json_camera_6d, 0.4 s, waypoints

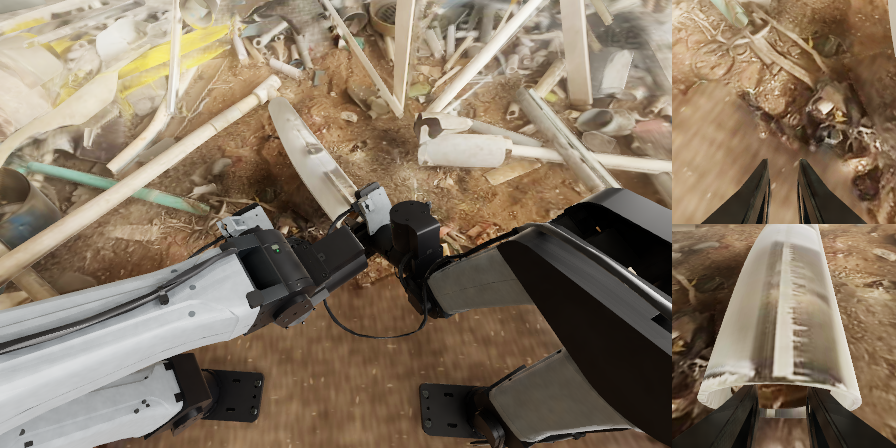R 38 -15 574, -52 -43 73, 81 -53 26, 34. L -119 57 474, -36 -15 92, 82 -51 24, 21. Camera 544, -1 -46 -89
{"right": {"position": [0.038, -0.015, 0.574], "rotation": [-0.272, -0.730, -0.627, 0.808, -0.528, 0.263], "gripper": 0.034}, "left": {"position": [-0.119, 0.057, 0.474], "rotation": [-0.438, -0.845, -0.306, 0.823, -0.514, 0.242], "gripper": 0.021}}

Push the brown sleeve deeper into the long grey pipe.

{"right": {"position": [0.075, 0.011, 0.509], "rotation": [-0.272, -0.722, -0.636, 0.807, -0.531, 0.258], "gripper": 0.035}, "left": {"position": [-0.119, 0.057, 0.474], "rotation": [-0.438, -0.845, -0.307, 0.823, -0.514, 0.242], "gripper": 0.020}}
